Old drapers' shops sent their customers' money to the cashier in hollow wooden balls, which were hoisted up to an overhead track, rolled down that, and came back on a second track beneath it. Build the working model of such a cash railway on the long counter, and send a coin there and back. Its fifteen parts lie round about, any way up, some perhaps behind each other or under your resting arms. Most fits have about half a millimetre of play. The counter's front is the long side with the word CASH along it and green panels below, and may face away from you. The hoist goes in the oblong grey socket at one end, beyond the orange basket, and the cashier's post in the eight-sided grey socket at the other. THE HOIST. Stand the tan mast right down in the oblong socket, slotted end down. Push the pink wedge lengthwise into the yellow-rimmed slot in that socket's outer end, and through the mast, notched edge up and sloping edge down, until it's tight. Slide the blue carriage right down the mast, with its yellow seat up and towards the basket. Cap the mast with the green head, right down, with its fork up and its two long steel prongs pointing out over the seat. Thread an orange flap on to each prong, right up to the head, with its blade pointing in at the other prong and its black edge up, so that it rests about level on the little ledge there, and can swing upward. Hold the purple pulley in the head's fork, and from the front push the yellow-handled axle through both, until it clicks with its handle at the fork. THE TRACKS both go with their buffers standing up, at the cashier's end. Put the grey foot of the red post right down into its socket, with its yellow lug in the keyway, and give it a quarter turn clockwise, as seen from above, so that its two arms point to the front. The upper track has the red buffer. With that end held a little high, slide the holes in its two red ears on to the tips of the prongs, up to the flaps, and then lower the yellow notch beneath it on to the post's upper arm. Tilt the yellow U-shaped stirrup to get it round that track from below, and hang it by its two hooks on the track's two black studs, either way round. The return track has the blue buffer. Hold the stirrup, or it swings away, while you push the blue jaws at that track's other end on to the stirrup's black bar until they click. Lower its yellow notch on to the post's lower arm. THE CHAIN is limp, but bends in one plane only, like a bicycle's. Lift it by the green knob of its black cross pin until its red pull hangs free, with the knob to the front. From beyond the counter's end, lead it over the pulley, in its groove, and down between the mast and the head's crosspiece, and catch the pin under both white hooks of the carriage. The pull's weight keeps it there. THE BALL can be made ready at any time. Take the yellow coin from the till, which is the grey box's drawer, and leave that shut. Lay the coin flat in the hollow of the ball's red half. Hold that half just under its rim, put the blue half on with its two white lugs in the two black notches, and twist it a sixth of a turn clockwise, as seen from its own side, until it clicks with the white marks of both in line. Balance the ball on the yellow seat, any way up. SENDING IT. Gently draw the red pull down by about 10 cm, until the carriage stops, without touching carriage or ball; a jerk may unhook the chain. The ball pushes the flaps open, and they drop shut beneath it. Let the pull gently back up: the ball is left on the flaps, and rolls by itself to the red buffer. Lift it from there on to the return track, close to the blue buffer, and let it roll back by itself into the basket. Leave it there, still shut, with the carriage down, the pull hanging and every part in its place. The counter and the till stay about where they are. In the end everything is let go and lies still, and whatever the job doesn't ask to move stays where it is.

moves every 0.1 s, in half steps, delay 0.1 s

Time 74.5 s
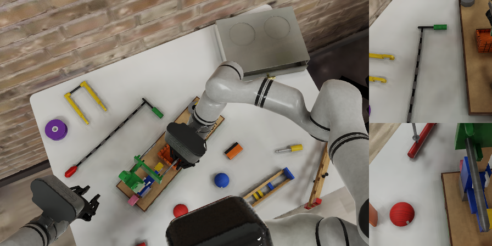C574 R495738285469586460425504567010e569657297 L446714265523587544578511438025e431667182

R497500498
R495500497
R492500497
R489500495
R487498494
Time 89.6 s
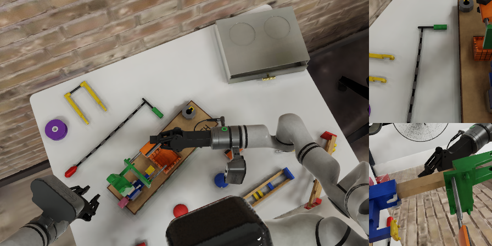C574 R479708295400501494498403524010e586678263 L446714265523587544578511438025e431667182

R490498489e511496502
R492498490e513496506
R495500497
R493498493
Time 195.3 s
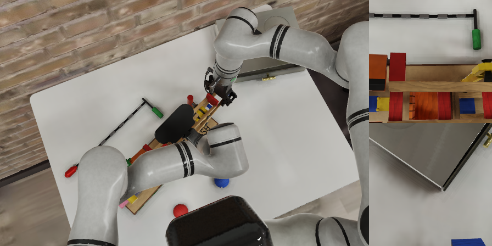C574 R523726330498600497576500435036e570627310 L503728294481596518567500574020e471636263

R498508499495502504490
R498508499493502503490
R498510499493500503490
R499510497495502504490
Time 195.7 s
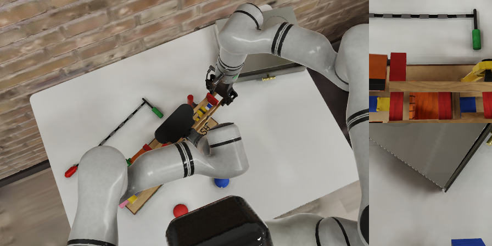C574 R523728331495600494576499435036e570629310 L503728294481596518567500574020e471636263

R499510497495502504490
R501506498
R500500500500500500490
hold
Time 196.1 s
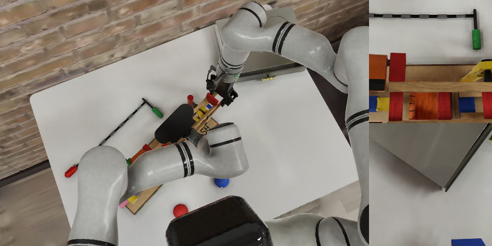C574 R523729331493599491576499435036e571630310 L503728294481596518567500574020e471636263

hold
hold
hold
R500502500500500500514
R500502500500500500510
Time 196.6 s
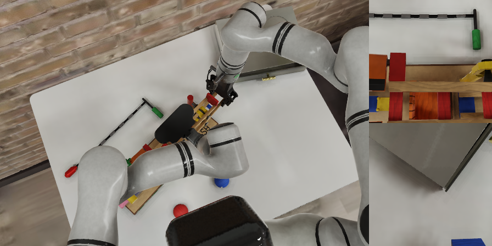C574 R523729331493599492576500435036e571630310 L503728294481596518567500574020e471636263

R500500500500500500508
hold
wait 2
R500484500 L511504490
R500468500 L522508481
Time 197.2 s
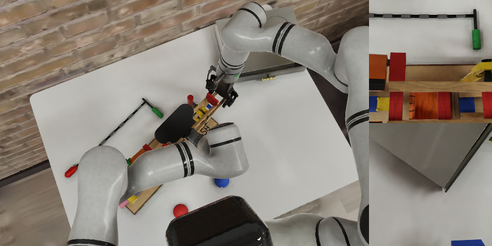C574 R524729330494599492576499435044e571630310 L503728294481596518567500575020e471636263

R500450504 L533510471
R498442506501498503500 L538510467
R497446524506486509500 L532496475499498494500e512482503
R496452540510476514500 L526480486496494488500e492470509
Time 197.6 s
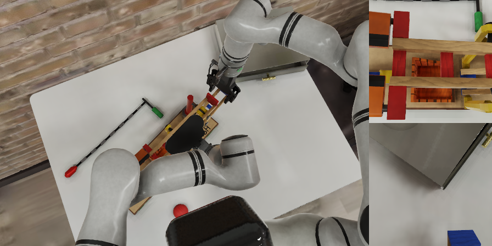C574 R524719331493599492578501437044e573625311 L509730288482597517566500575020e474636262

R483466549518460521486 L518444502492484479500
R469476549523446527486 L517418506490478470500
R453492541527440524491 L496402521493476470500
R443504537527438522500 L479394529498478470500
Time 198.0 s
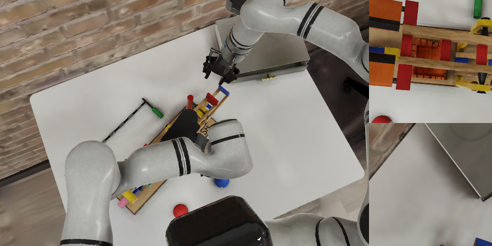C574 R519713340479598501593521469032e578623311 L515718287497600509557494582020e467630264

R423518520525436513500 L455398538505484477500
R413530511526436504500 L437404540511488483500
R404536487523436493500e409534494 L418420536515492491500
R408540473521440482500e390528487 L405432530518496497500
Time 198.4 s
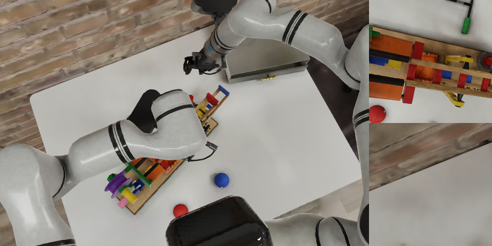C574 R504717345471595507594527520032e571628310 L506698293512598514548482586020e448622262

R420544442515442476500 L389452518521502508500
R435544423513446475500 L379464508523506517500
R454550405511450479500 L371482494522510526500
R465552398511454483500 L369492486523512531500e435500449
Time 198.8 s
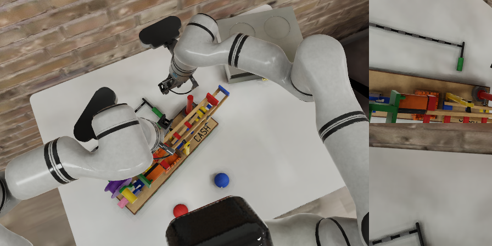C574 R490726334483598509581508558032e552632306 L485689294507596527553474580020e432617254

R479540421506470490500 L378504472517516532500e446508454
R485526448504482498500 L389512465512516534500
R495512482503492499500 L420510473507510526500
R498506492 L450504485506506516500
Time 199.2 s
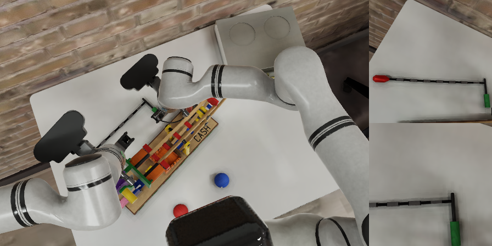C574 R487733320487599511569501573032e547635304 L463690288490593536568480571020e421617245

L476500497505504508500
L490498501
L497496505
L500498504
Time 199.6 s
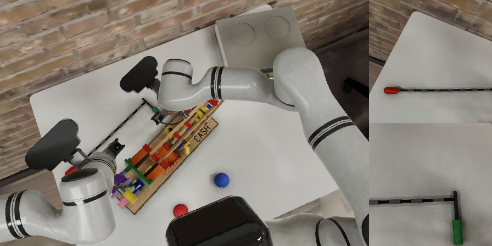C574 R486733320487599511568501573032e547635304 L458691286486591538571482569020e419617243

L500498504
L500498504
L500498504
L500498504
L500498504
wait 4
R492508509
R482518517
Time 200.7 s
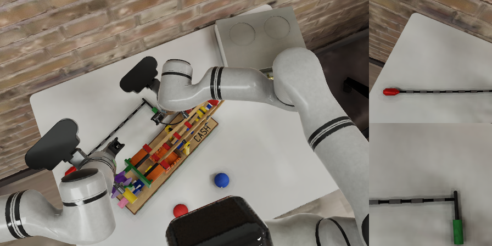C574 R486734321488599511568500573032e546636303 L458690286486591539570482569020e419617243

R478524512500502500500
R479526503
R486530500
R491534499
